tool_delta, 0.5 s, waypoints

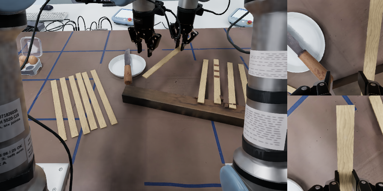R 149 483 774, -8 99 -8, 77 1 -64, 23. L -9 438 672, 0 100 0, 79 0 -61, 46. Camera 601, -2 71 70, 100 3 0

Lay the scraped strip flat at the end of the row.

R489495506500498512477 L499529501500500515501
